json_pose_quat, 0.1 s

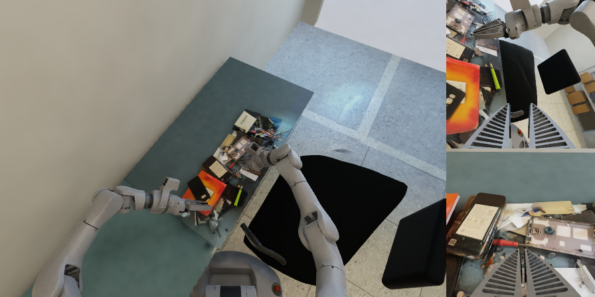R 700 -55 45, 32 51 -80, 86 -52 1, 5. L 425 99 185, 10 -83 -55, -53 -52 67, 31. Camera 73 11 1279, 50 2 -87, 1 -100 -1
{"right": {"position": [0.700, -0.055, 0.045], "rotation": [0.153, -0.825, -0.467, -0.279], "gripper": 0.005}, "left": {"position": [0.425, 0.099, 0.185], "rotation": [0.439, 0.852, -0.222, 0.176], "gripper": 0.031}}

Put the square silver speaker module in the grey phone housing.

{"right": {"position": [0.715, -0.057, 0.049], "rotation": [0.134, -0.857, -0.403, -0.292], "gripper": 0.003}, "left": {"rotation": [0.440, 0.852, -0.222, 0.177], "gripper": 0.032}}
